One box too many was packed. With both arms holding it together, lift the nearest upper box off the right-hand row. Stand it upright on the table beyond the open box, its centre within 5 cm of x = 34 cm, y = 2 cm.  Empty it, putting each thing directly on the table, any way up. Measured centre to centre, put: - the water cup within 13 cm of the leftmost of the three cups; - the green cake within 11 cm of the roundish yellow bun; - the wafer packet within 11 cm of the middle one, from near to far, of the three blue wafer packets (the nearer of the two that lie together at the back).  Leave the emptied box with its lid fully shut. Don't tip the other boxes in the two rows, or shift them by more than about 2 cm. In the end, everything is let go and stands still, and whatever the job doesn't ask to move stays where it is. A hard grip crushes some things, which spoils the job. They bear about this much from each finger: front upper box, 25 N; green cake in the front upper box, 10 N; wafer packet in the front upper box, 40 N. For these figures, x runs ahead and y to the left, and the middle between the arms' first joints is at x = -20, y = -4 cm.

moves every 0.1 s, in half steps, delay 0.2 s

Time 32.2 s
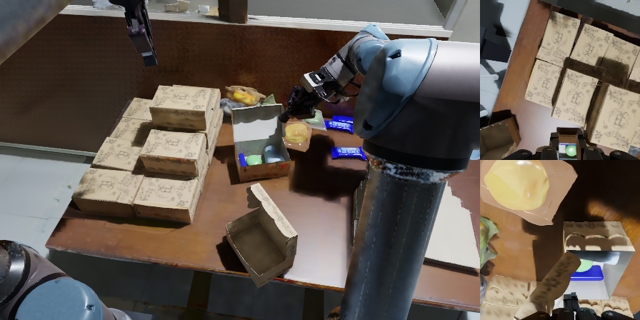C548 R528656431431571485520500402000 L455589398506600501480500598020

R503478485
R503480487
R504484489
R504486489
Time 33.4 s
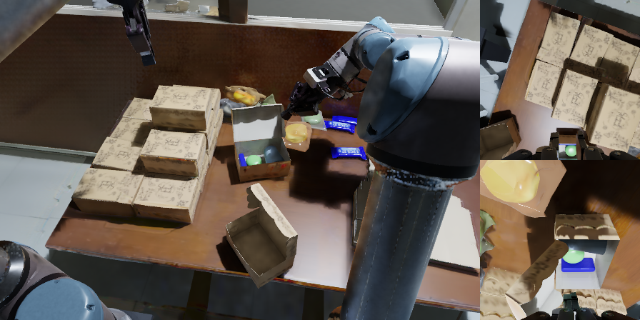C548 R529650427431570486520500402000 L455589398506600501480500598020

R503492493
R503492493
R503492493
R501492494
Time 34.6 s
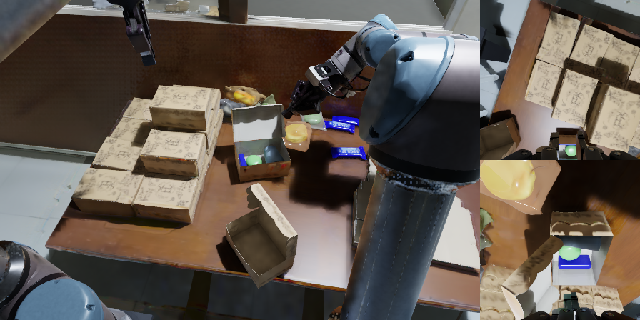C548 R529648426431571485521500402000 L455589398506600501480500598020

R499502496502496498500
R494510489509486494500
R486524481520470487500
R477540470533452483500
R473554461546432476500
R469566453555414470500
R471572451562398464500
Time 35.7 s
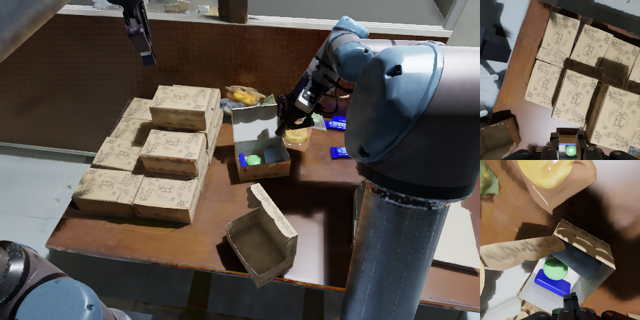C548 R525659418454587481567520428000 L455589398506600501480500598020

R485538477552380456500
R486526485546388459500
R489516488539402461500
R490508494530420467500
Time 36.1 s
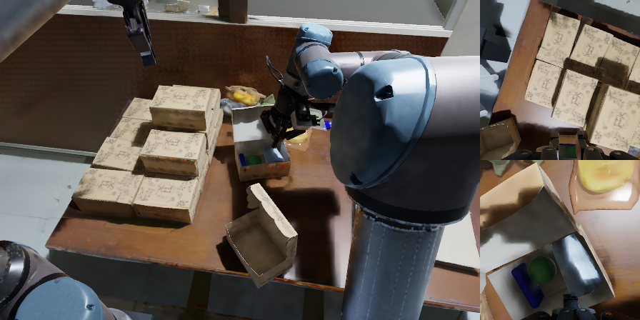C548 R522665413480597488596517477000 L455589398506600501480500598020

R493504495521442475500
R493502497513462485500
R496500499508478492500
R496500499505488495500
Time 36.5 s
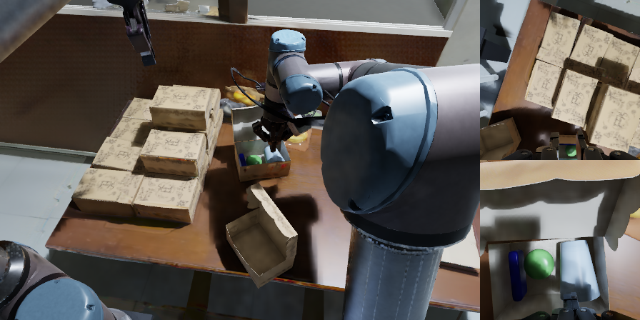C548 R522667412497600497599503513000 L455589398506600501480500598020

R498500500503494497500
hold
hold
hold
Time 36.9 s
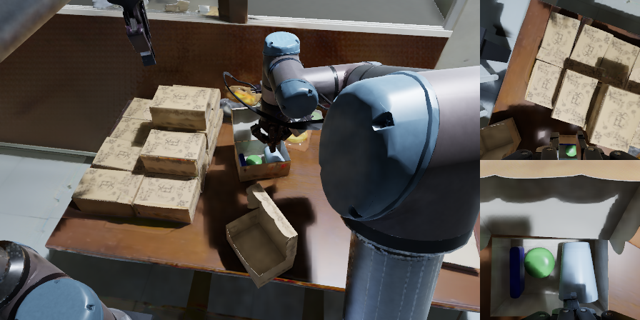C548 R521667412500600500598500520000 L455589398506600501480500598020

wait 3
R511518502500502502500
R529548504505506503500
R542564505507508503500
R538558504507506503500
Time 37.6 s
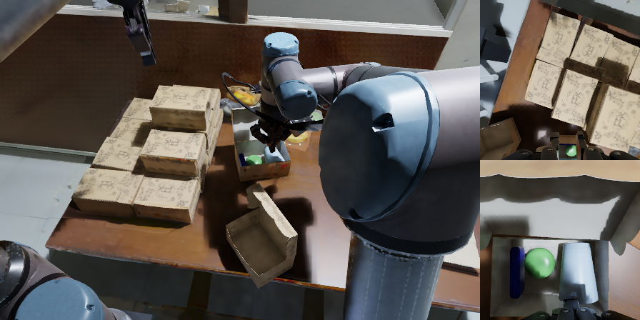C548 R521667412500600501598500521000 L455589398506600501480500598020

R527544502
R516526500
R508516500
R504508499
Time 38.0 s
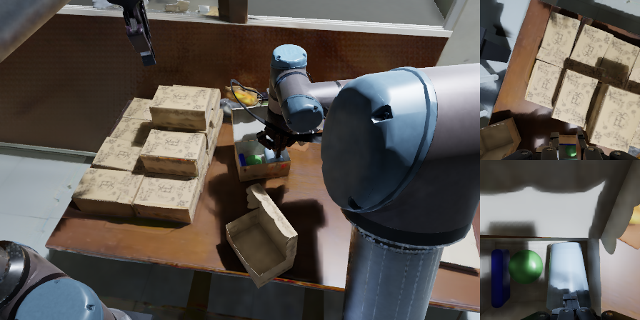C548 R525674413499600503598500518000 L455589398506600501480500598020

R502506500
hold
hold
hold
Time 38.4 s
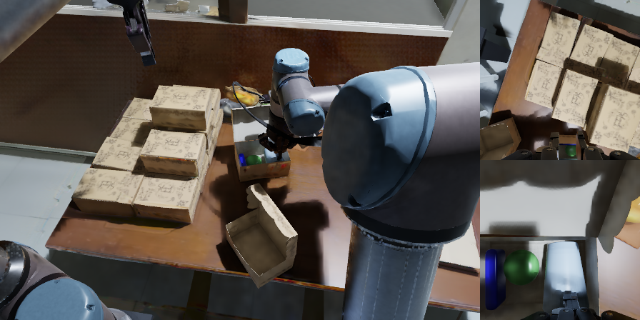C548 R526675413499600504598500518000 L455589398506600501480500598020

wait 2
R500500500
R498500500
R498502500
R500504500
R494504499
R487504499
R483504498
R479504496
R477504497
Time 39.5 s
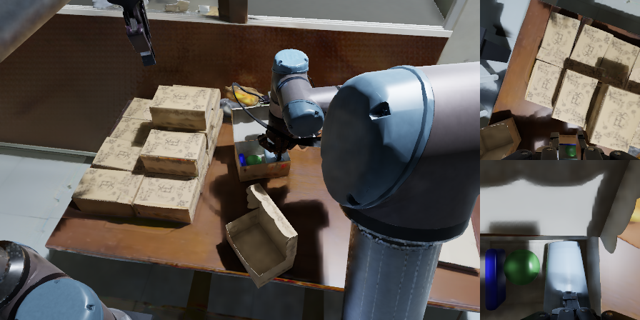C548 R526676413499600504598500518000 L455589398506600501480500598020

R476504495
R483504496
R483504496
R485502495
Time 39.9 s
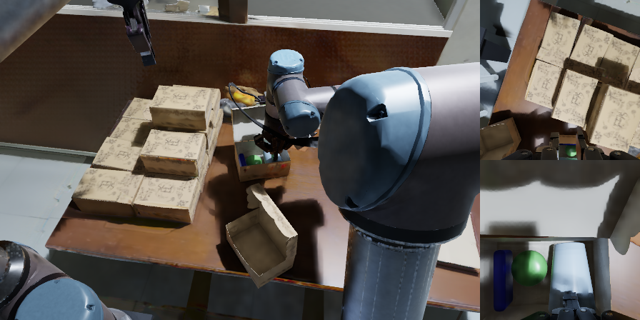C548 R523676413499600504598500518000 L455589398506600501480500598020

R487502495
R491502496
R493502497
R498482498
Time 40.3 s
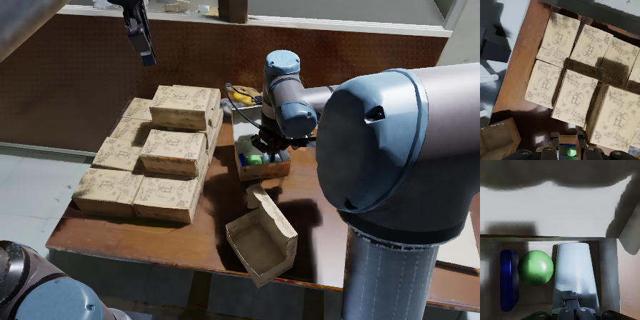C548 R521676412499600504598500518000 L455589398506600501480500598020

R498462498
R500462500
R500466500
R500480500
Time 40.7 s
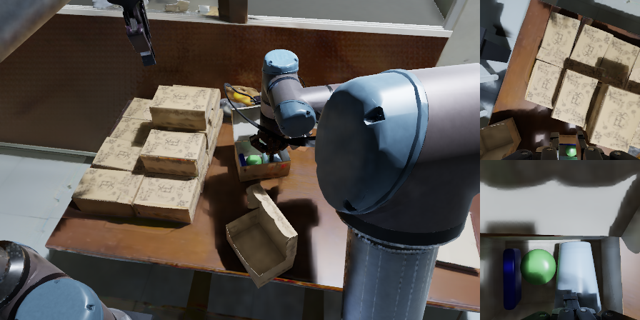C548 R520675412499600503598500518000 L455589398506600501480500598020

R500490500
R500500500
R500500500
hold
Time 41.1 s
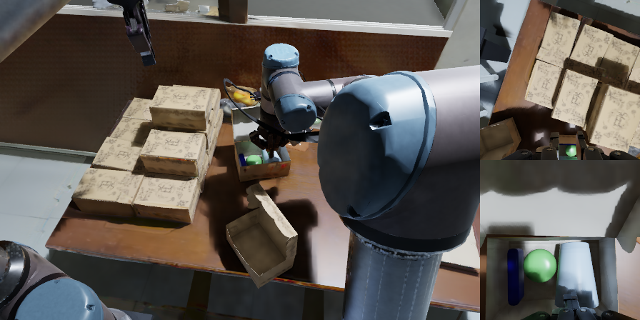C548 R520672412499600503598500518000 L455589398506600501480500598020

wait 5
R502502498500500492540
R502504498502500483540
R501506496504500472540
R501510496506500462540
R501512496506500460540
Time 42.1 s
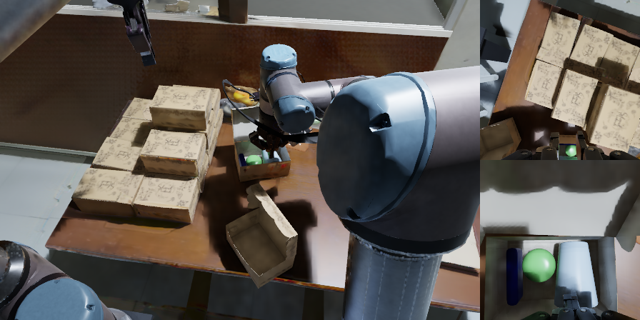C548 R521672411502600504598497518005 L455589398506600501480500598020

R501510496506500462540
R504516499504500472528
R504522501502500483526
R507528503500500492521
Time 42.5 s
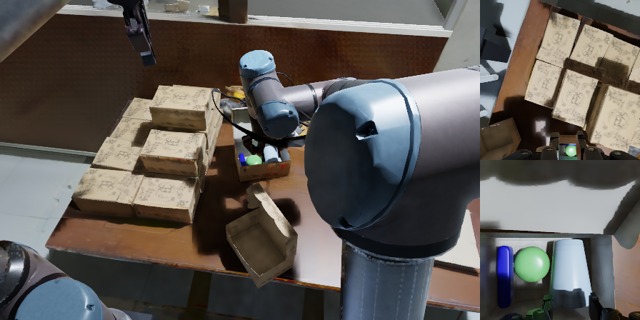C548 R521673411517598507597482518043 L455589398506600501480500598020

R507530503501500496510
R506528501
R506528501
R506526501
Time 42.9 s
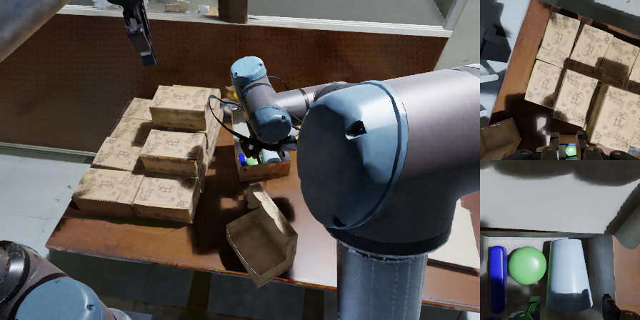C548 R521676411523597508596476517066 L455589398506600501480500598020

R505524503
R505522503
R505520503
R506520501
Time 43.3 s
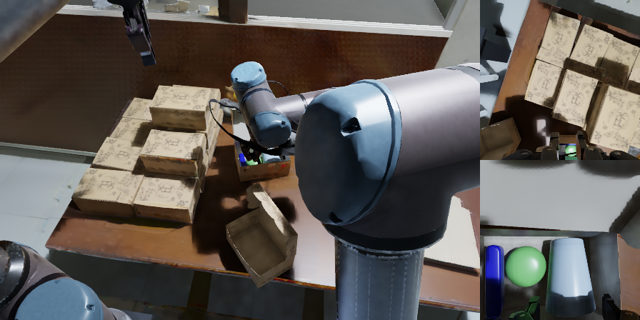C548 R522678411523597508596476517066 L455589398506600501480500598020

R506518501
R506518501
R504516501
R504516501
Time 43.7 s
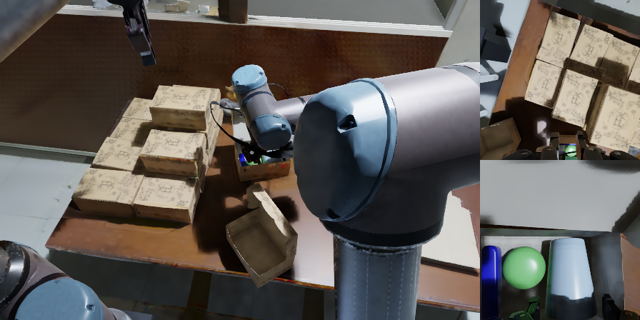C548 R522680411523597508596476517066 L455589398506600501480500598020

R504514501
R504514501
R504512501
R504512501
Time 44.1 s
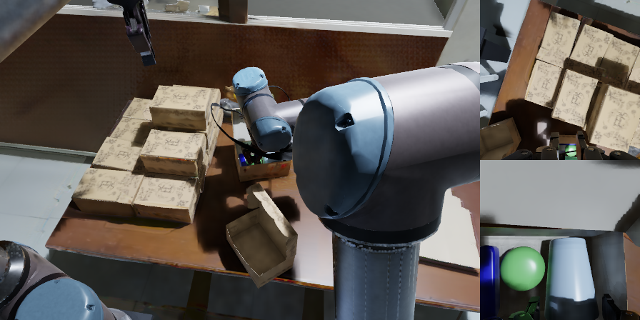C548 R523682411523597508596476517066 L455589398506600501480500598020

R504510501
R504510501
R504512501
R504512501
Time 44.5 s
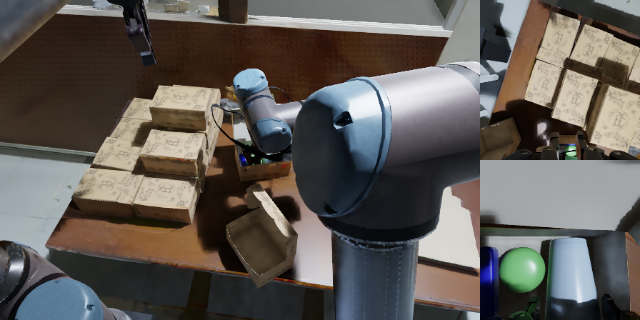C548 R523683411523597508595476517066 L455589398506600501480500598020

R504512501
R504512499
R502512500
R502512500
